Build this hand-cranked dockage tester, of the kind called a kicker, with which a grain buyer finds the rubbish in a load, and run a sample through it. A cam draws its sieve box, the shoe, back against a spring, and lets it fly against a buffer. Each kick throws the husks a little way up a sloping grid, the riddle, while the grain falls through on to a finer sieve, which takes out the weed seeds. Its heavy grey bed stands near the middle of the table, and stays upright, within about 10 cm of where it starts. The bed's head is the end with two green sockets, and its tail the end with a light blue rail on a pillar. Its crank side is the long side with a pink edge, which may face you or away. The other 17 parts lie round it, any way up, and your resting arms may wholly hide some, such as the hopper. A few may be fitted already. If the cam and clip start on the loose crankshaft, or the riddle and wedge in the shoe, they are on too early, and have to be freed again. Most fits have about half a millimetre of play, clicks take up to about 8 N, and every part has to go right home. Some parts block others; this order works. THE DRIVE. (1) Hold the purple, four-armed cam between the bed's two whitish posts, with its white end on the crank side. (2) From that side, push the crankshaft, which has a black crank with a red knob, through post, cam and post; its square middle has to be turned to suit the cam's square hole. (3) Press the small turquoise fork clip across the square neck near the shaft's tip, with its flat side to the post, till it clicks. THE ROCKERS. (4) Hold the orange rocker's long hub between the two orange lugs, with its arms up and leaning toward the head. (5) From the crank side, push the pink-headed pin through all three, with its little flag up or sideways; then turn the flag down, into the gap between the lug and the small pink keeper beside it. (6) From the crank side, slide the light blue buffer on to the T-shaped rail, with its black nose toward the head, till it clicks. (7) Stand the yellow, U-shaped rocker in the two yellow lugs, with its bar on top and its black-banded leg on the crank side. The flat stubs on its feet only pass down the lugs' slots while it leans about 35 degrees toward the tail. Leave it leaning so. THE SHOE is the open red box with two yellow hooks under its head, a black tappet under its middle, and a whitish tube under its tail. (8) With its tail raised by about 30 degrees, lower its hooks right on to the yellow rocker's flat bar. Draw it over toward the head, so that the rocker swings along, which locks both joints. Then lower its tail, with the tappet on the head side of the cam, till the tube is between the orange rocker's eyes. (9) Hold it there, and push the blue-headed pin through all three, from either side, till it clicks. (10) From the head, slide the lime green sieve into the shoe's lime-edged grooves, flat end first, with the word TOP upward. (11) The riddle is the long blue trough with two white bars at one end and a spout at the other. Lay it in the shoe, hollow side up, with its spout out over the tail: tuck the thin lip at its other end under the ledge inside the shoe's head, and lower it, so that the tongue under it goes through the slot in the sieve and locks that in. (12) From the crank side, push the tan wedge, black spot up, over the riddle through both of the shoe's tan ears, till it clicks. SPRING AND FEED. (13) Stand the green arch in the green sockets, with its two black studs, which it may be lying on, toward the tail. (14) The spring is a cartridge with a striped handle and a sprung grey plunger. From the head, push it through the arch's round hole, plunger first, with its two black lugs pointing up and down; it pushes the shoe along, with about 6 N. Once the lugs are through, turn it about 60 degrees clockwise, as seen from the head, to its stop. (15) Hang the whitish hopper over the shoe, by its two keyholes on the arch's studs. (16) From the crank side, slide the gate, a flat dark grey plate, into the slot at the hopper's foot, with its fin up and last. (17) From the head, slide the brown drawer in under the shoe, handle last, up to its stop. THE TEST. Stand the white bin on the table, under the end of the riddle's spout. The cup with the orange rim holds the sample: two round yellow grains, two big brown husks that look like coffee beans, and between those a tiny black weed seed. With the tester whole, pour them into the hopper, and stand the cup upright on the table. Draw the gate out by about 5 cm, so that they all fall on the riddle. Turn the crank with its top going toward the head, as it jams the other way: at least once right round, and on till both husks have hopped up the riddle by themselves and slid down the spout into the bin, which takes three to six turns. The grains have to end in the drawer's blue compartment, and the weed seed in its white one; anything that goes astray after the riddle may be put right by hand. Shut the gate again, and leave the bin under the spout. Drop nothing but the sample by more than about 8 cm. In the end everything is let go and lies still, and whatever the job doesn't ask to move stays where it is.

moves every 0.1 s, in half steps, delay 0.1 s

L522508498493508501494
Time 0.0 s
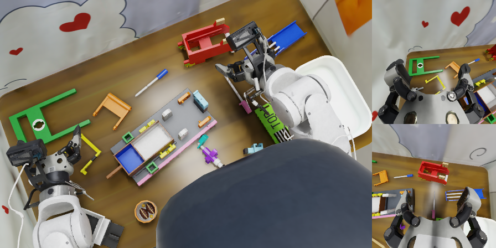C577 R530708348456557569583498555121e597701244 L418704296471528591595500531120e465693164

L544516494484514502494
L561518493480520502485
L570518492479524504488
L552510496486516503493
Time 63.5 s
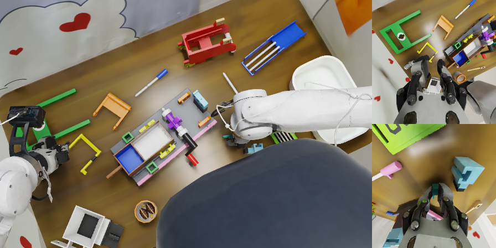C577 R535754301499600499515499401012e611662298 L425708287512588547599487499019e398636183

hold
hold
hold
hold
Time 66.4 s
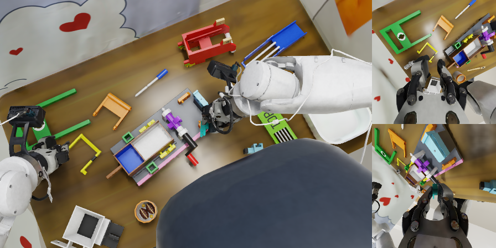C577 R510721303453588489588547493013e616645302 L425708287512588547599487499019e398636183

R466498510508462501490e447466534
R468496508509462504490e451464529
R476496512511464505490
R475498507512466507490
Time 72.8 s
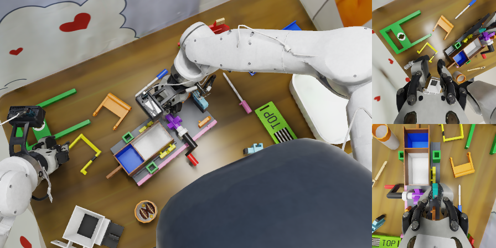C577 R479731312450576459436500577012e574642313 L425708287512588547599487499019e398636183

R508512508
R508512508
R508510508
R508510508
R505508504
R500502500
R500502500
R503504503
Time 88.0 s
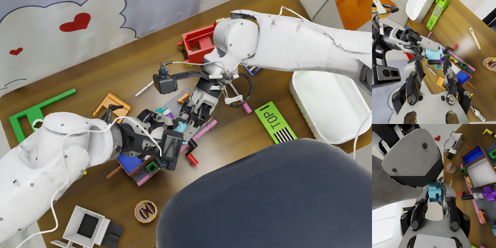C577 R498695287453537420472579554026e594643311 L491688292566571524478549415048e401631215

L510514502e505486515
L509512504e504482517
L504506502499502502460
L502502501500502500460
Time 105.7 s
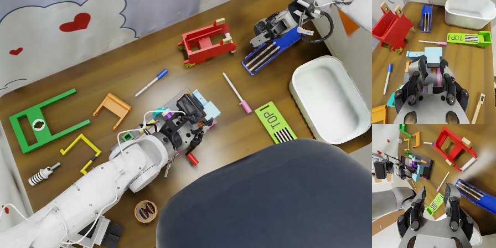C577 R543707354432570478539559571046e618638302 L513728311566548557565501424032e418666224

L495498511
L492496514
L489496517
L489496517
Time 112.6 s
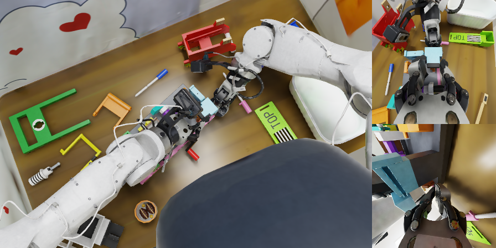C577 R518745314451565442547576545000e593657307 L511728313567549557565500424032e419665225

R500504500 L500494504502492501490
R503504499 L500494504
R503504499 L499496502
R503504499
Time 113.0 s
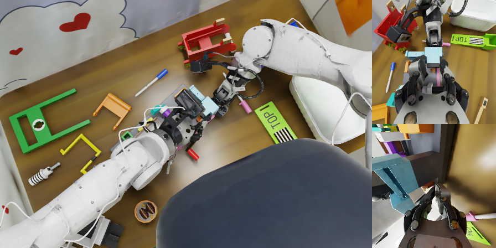C577 R518745314451565442547576545000e592658307 L512727314563549561569502428032e419666224

R503504499
R503504499 L498498504
R503504499
R503504499
R503504499
R503504499
R503504499 L497502501501498498490
R503504499 L497502503503498497490
R503504499 L496502505
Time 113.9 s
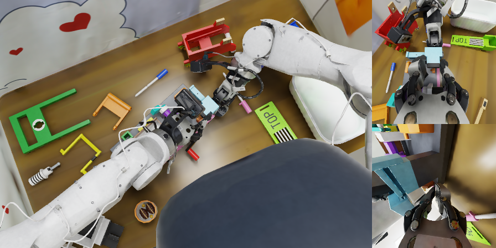C577 R518745314451565442547576545000e592658307 L512727314563547562569501428032e419666224

R503504499 L494502504
R503504499 L494500504
R503504499 L493498506
R503504499 L490500509
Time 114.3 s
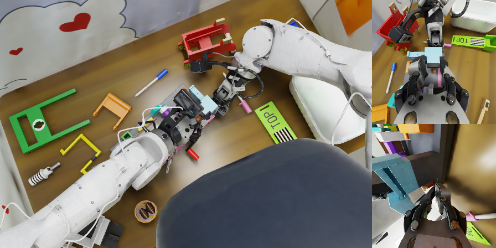C577 R518745314451565442547576545000e592658307 L511727315563547562569502428032e419667224

R503504499 L488500514
R503504499 L488500514
R503504499 L500500500500500500490
R503504499
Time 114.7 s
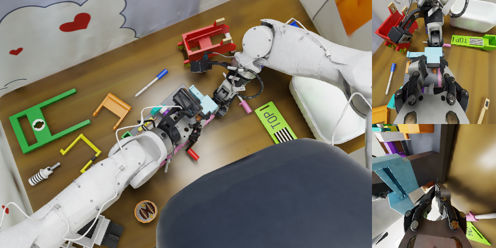C577 R518745314451565442547576545000e592658307 L511727315564547561568501427032e419666224

R503504499
R503504499
R503504499
R503504499
R503504499
R503504499 L497498501
R503504499
R503504499
R503504499
R503504499
R503504499
R503504499
R503504499 L499500502
R503504499
R503504499
R503504499 L498500504
R503504499 L496500505
R503504499 L495500507
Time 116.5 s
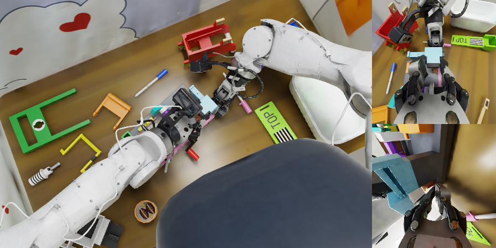C577 R518745314451565442547576545000e592658307 L511727315564547561568501427032e419666224

R503504499 L492500510
R503504499 L488500514
R503504499 L500500500500500500490
R503504499
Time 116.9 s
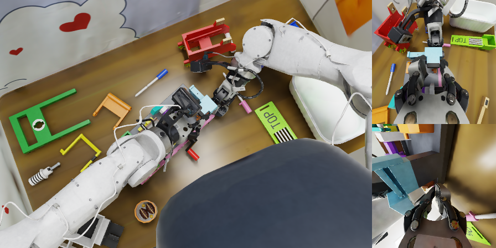C577 R518745314451565442547576545000e592658307 L511727315565547560567500426032e419666224

R503504499
R503504499
R503504499
R503504499
R503504499
R503504499 L500500500500498500490
R503504499
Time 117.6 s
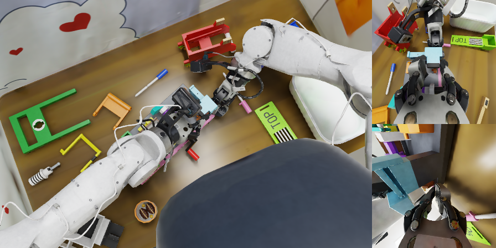C577 R518745314451565442547576545000e592658307 L511727315565547560568500426032e419666224

R503504499 L498498499
R503504499 L497498501
R503504499
R503504499 L500500500
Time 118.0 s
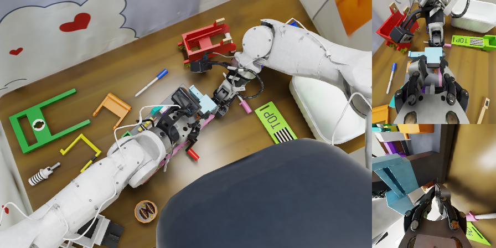C577 R518745314451565442547576545000e592658307 L510727315564547561568500427032e419666224

R503504499 L497500503
R503504499 L496500505
R503504499 L492500508
R503504499 L489500511
R503504499 L492500510
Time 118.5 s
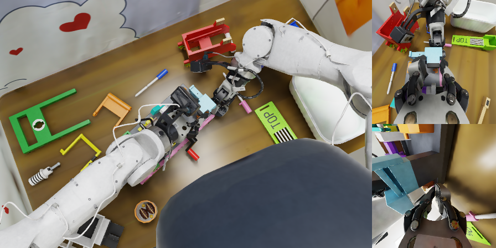C577 R518745314451565442547576545000e592658307 L510727316565547560568500427032e419666224

R503504499 L500500500
R503504499 L500500500
R503504499
R503504499
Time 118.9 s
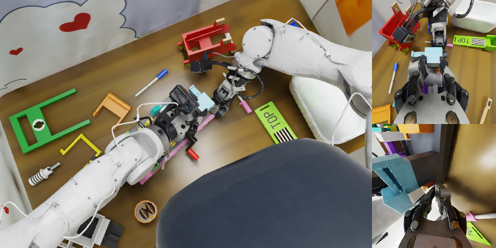C577 R518745314451565442547576545000e592658307 L509727317564547561569500427032e419666224

R503504499
R503504499
R503504499 L499500502499498502490
R503504499 L495500507498496506490
R503504499 L492500508
R503504499 L492500508
R503504499 L493500506
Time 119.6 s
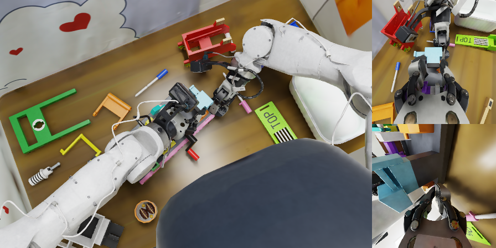C577 R518745314451565442547576545000e592658307 L508727318562549561570501428032e419665225

R503504499 L492500510
R503504499 L488500512
R503504499 L489500511
R503504499 L489500511
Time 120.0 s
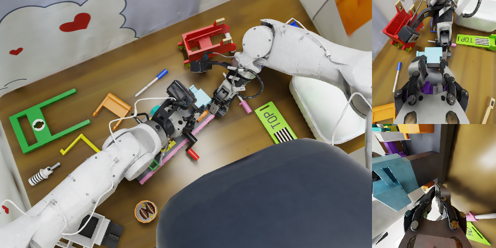C577 R518745314451565442547576545000e592658307 L507727319563549561569501428032e419665225

R503504499 L488500512
R503504499 L488500512
R503504499 L489500511
R503504499 L489500511
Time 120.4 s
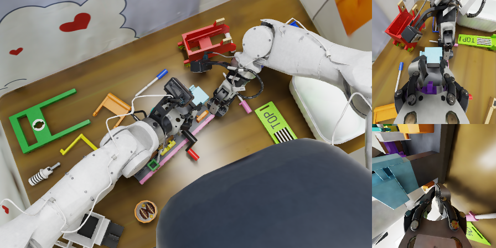C577 R518745314451565442547576545000e592658307 L505727321563549561569501428032e419665226

R503504499 L489500511
R503504499 L489500511502498501490
R503504499 L492500508
R503504499 L496500505
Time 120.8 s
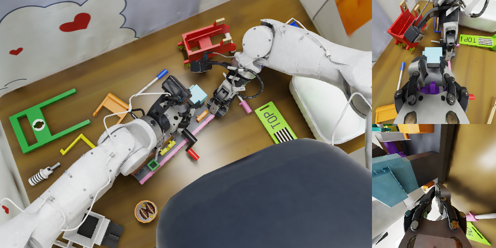C577 R518745314451565442547576545000e592657307 L504727322562549561569501428032e419664226

R503504499 L497500503
R503504499
R503504499
R503504499
R503504499
R503504499
R509494504 L500500500500500500521
R514484508502500496500 L500500500500500500521
R522478514509504493514 L501500498500500500519
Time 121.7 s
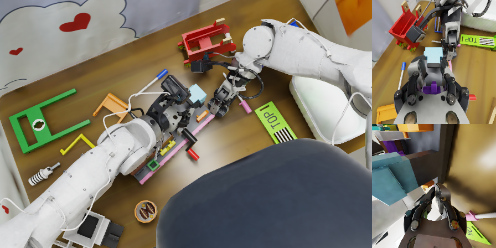C577 R519745315451565442547575545000e594657307 L503727323562548562570502429041e419664226

R524476514518506494506 L507500494498502499505
R529486508524510490500 L503490488
R530494502529512488500 L499478487
R532496496531510487505 L477466488
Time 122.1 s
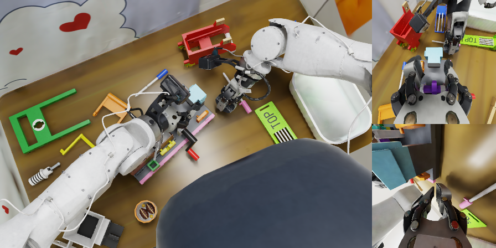C577 R523743317453575453555567551004e602651307 L503726322562549562570502428053e418664226

R533496494530510486506 L460460488500498500500
R526496494526510489506 L442472489497496503493
R523496497524508490500 L435486490497496503493
R519496497521506491500 L440492494497496503500
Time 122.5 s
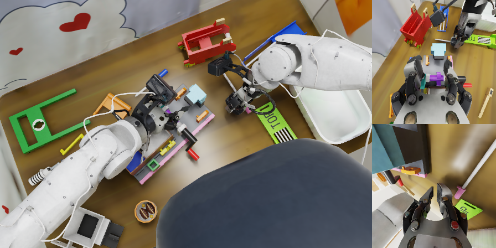C577 R531744317459588477566546559008e615645303 L493720320560550562571502430049e412659221

R516496498518506492500 L440496494497496503494
R519498497518508492500 L438496494497496503494e483492469
R520498498521508491500e527502481 L431498495495494502500e483494467
R521498496521508491506 L431500495495494502493
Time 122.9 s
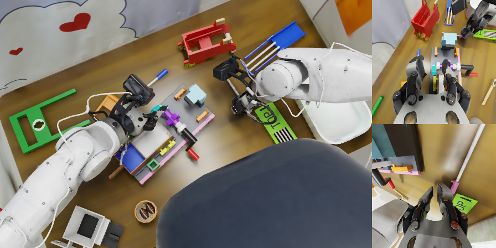C577 R535745317465593493573532561009e620643300 L480719319557553562573502432042e408656215

R518498494520508493506 L426504495495492502494
R519500495519508491500 L426504495496492505500
R522502494519508491500 L426502495496494505493
R521500496521508491500 L426504495495494502494
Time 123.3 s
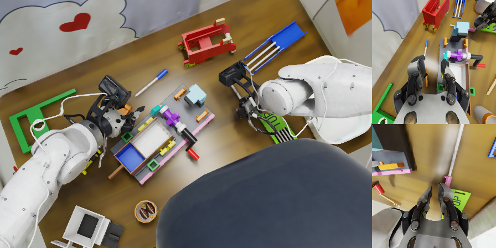C577 R539745317471595508578519560015e623643298 L467720318553556563576501435036e405653210

R520500493519508491500 L427506498497494503500
R518502492519506491505 L434518497497494503500
R522502494519506491505 L436532497497494503500
R518502492516506492500 L444536494496496505500
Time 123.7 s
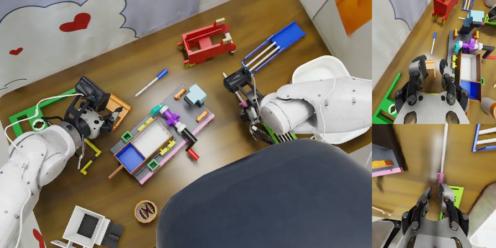C577 R544746318480594527583502556018e624644296 L452722317550559564578501438030e403651207

R513502495513506495500 L451548493494496504500
R509502495510504496500 L456556492495496502500e511526500
R509502495509504495500 L458562491e513530501
R504500495 L463556495496496500495
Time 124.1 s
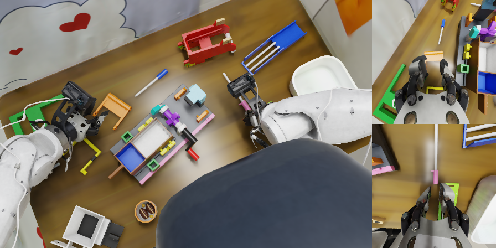C577 R547746318486592537585492552019e624646296 L441731316546562564580502440030e404653207

L467550497497496501495
L474542496
L479538493496498500500
L484528496
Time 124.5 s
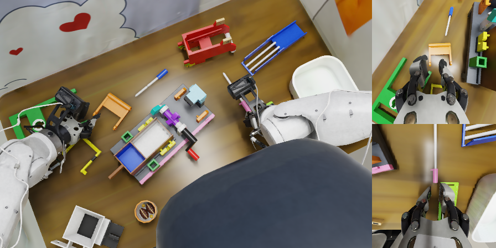C577 R548746317486592538585491552019e624647296 L434739316545563564581502442026e406657208

L491522496
L492522494
L493520495497500501500
L495518496
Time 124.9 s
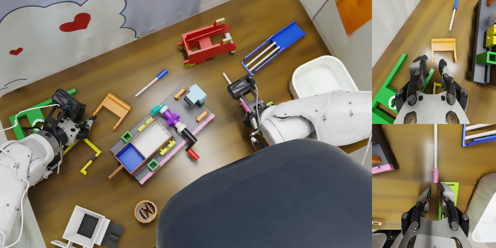C577 R547746317486592538585491552019e624647296 L431743316544563564582502442026e407658210

L497516497
L496518494
L496516494497500501500
L500512496
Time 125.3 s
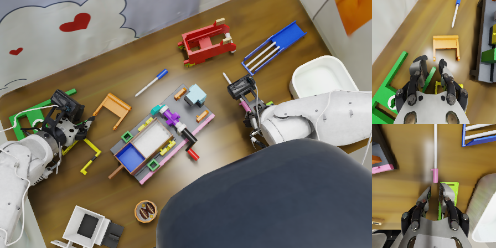C577 R547746317486592538585491552019e624647296 L429745316543564564582502443026e408659211

L503506497
L503506497
L503504497
L503504497
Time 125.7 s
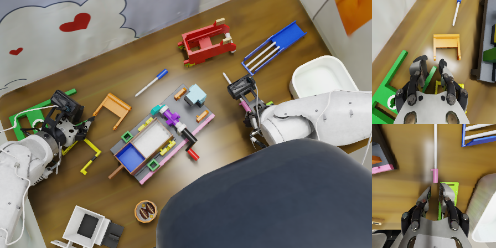C577 R547746317486592538585491552019e624647296 L429746316543564564582502443026e408659211

L503504497
L503504497
L503502499
hold
hold
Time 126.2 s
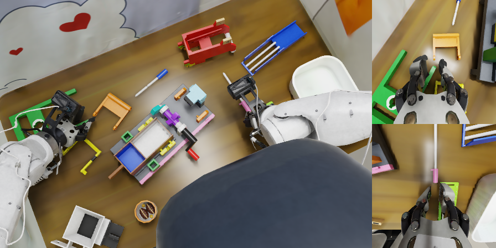C577 R547746317486592538585491552019e624647296 L429746315543564563582502443026e408659211

hold
hold
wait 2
R498514506 L508510508501498498500
R495526511502498501500 L514520514
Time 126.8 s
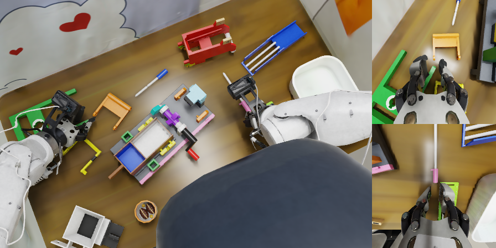C577 R547747317486591538585491552019e623647296 L429747316543564563582502443026e408660211

R495528511 L515520515
R498518504 L507510509
R498514504 L505508509
R496516505 L504510510
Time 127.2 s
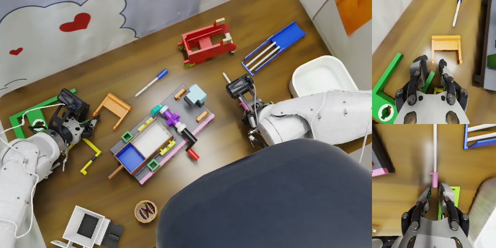C577 R547750319486591539585491552019e622648297 L432750318543564563582501443026e411662214

R496516505 L507510509
R497516503 L505510509
R497516503 L505510509
R498516506 L507508509
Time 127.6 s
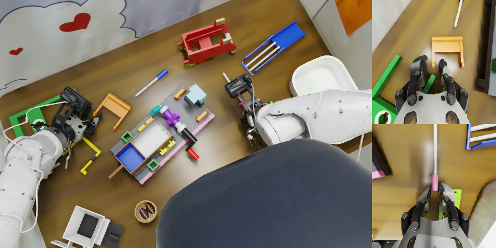C577 R546753320486591539585491552019e621650298 L433752320543564564582501443026e413663216

R497510503 L504506506
R498504499502500501481 L501502503501500498474
R499504497500500500481 L498502499501500498474
R499502497500500500488 L500502500500500500487
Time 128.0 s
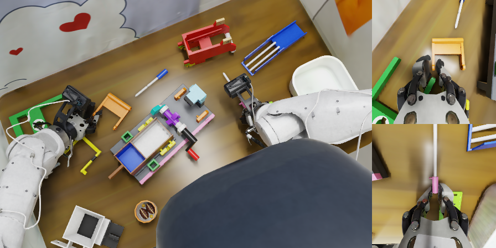C577 R546755321486591539585491552013e620651298 L434753321544563564582501443010e414664218

R499502497500500500488 L500500500500500500494
R499502497500500500488 L500500500500500500494
L500500500500500500494
hold
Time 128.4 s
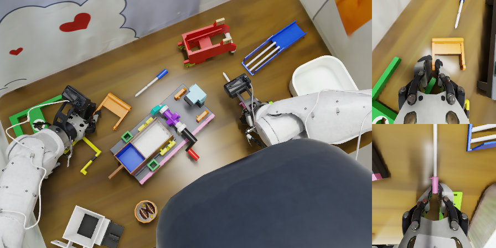C577 R546755321486591540585491552013e620651298 L433753321544563564582500443007e414664218

hold
hold
hold
hold
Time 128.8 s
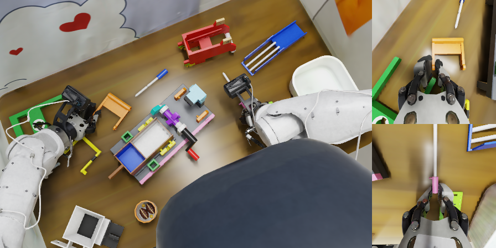C577 R546755321486591540585491552013e620651298 L433753321544563564582500443007e414664218

hold
hold
hold
hold
hold
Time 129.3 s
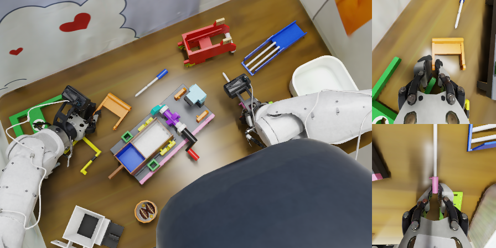C577 R546755321486591540585491552013e620651298 L433753321544563564582500443007e414664218

hold
hold
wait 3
R500484494497500501490 L503480499
R500466489497498503490 L504458500499502502494
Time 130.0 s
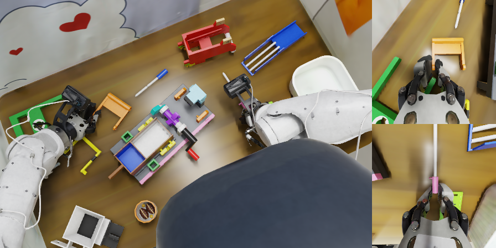C577 R546755320486591539585491552013e620651298 L434753321544564563582500443007e413664217

R493458480497494507490 L511434505498502504494
R488462467497492512490 L518420510498500506494
R490472466495494511490 L520428508498502504494
R489480459495492513490 L523430507497504503494
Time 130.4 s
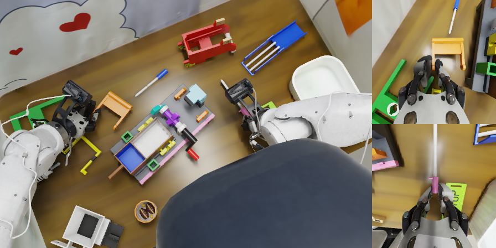C577 R545749313479592534583498556013e625647295 L436742320542568560582501442007e409658214

R485482448493490517490 L526428506493502506494
R485486437491488516490 L530420510495502507494
R487488438491490516490 L531420509495504507494
R487488438491490516490 L529422508495504507494e493482501
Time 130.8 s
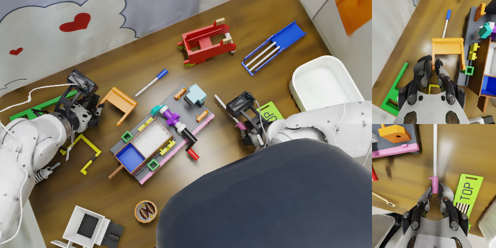C577 R541746301467591525578511562013e629646291 L441730320539574555581501441007e406653213

R488488441491490516490 L529420508495504507494e496484505
R490490452495492513490 L537424509492504508494
R493492460495492511490 L542428509490504509494
R493492471496494509490 L540440508493504506494
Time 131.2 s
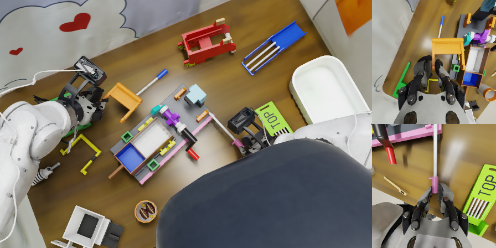C577 R539744290457588518572522565013e633645288 L446718320535580549579502439007e405649214

R498494490 L549458507489506511494
R499496502 L563474505480508516494
R500498506 L555478508489508511494
R500498506 L549490507488506512494
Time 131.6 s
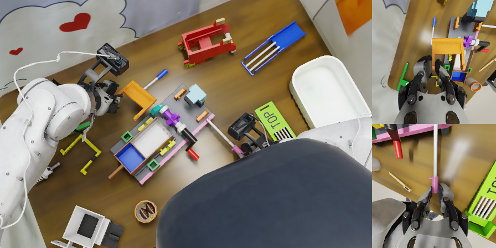C577 R538743285453587514570527567013e634645287 L457710320529588538576502435007e409645225

R500498506 L558500500480504518494
R500498506 L561494504485506511494
R500498506 L552506506486506512494
R500498504 L553520503482506516494
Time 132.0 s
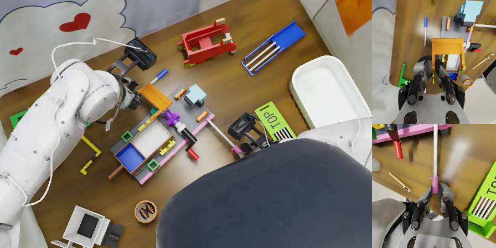C577 R538743286453587515569526567013e634645286 L468710320521594526574502433007e416644236

L558518502484506513494
L546522504486504512494
L538528503486502512494
L539526501487504510494e550482540
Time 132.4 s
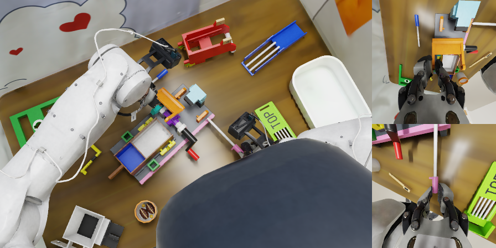C577 R538743286453587515570526567013e634645286 L476714320513598515571502430007e426644246

L529520503491502507494e543476533
L514512508495502507494
L514512504496502505494
L514510502496500505494
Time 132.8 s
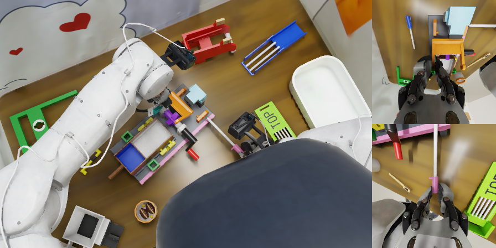C577 R538743286453587515570526567013e634645286 L483719320507600507569500428007e435641253

L514508502497500503494e524480516
L512508503497500503494e522476516
L504506506498502506494
L509508504497502503494
